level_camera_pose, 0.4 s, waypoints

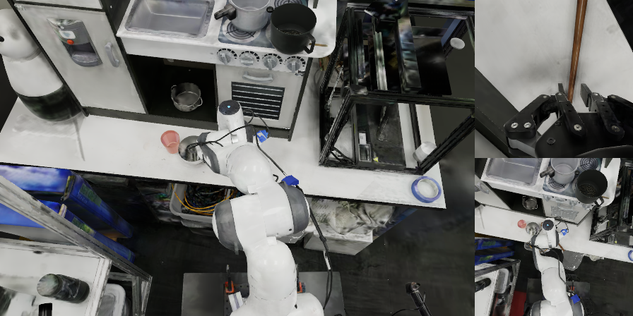R -16 1256 660, 3 100 2, -70 4 -72, 32. Camera 1296, 0 89 46, 100 0 0
R496814415503600502430504428032

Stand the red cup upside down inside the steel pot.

R485791413528595514466524409032
